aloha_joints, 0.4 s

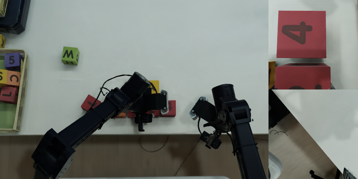R joints 9 79 71 -79 1 -45, 231 -264 126, 0 -2 -100, 82 -57 1, 77. L joints -44 117 86 -36 20 44, 303 -61 47, 1 -52 -85, -100 -1 -1, 43. Camera 49 -4 1361, 24 0 -97, 1 -100 0
[-0.762, 2.035, 1.505, -0.634, 0.358, 0.760, 0.49, 0.155, 1.386, 1.231, -1.377, 0.023, -0.787, 0.88]

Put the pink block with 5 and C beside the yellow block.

[-0.761, 2.047, 1.492, -0.608, 0.358, 0.758, 0.33, 0.155, 1.386, 1.231, -1.377, 0.023, -0.787, 0.88]
